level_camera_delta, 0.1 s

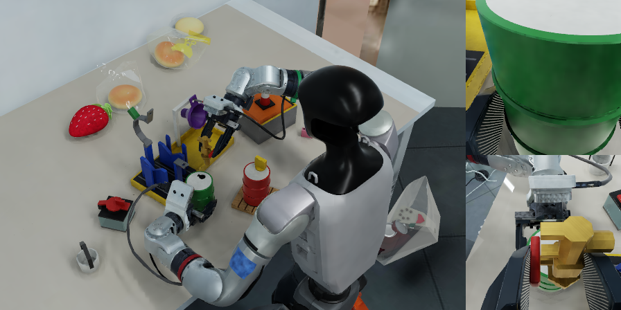R -54 902 894, -46 53 -72, -84 2 55, 30. L -73 1031 868, 52 22 82, 85 -4 -53, 65. Camera 1089, 0 72 70, 100 0 0

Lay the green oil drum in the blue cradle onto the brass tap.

R500499498501499501488 L505496509501505500487
